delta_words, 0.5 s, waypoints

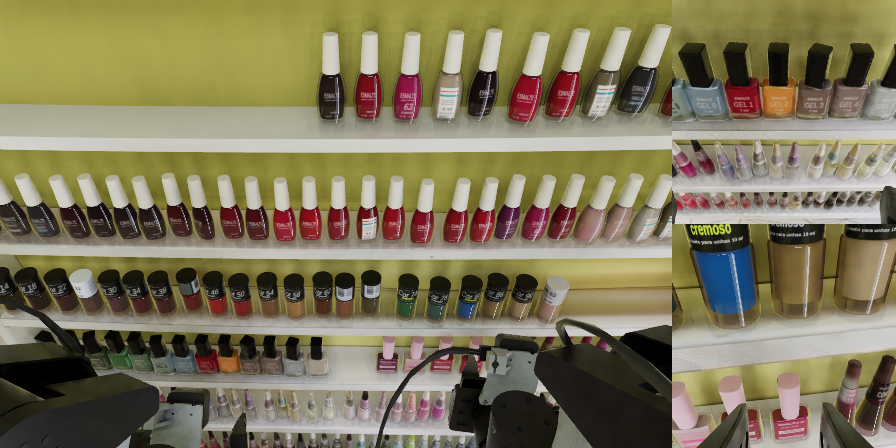R 192 527 353, 13 21 97, 99 1 -13, 35. L -179 573 295, 2 37 93, 100 0 -2, 97. Camera 503, -1 63 78, 100 1 0

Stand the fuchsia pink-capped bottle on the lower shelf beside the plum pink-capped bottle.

R right 76 up 37 tipaway 3 ccw 1 tipright 1 open 1 L open 1
